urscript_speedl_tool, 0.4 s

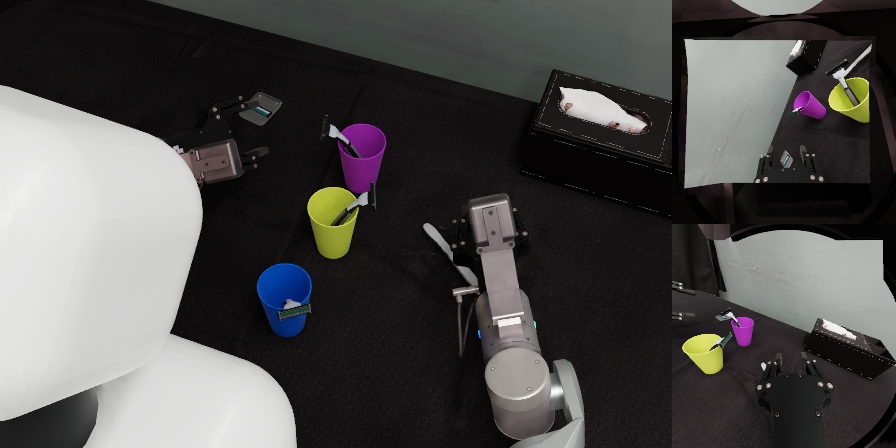R 173 822 633, -2 16 99, 98 -20 5, 34. L -108 825 771, 73 29 62, 20 77 -60, 53. Camera 938, 0 80 60, 100 0 0

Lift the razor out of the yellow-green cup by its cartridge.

speedl(in_tool([0.041, -0.056, -0.029, 0.07, -0.04, 0.04]), a=5) # right
rq_move(135) # right
speedl(in_tool([0.074, 0.024, 0.010, -0.25, 0.09, 0.68]), a=5) # left
rq_move(70) # left
